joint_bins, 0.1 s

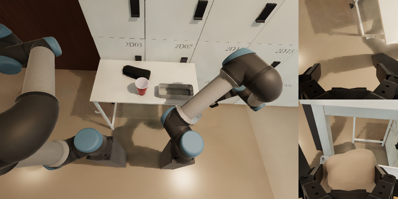R joints -237 -42 98 -90 -71 -167, 394 -467 -84, -15 84 -53, 99 17 -1, 73. L joints -154 -98 111 -107 -93 40, 339 549 265, 8 -2 -100, -24 -97 0, 85. Camera -149 -33 929, 47 0 -88, 3 -100 2

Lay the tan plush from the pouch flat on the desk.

128 127 128 130 128 128 98 128 128 128 128 128 128 255
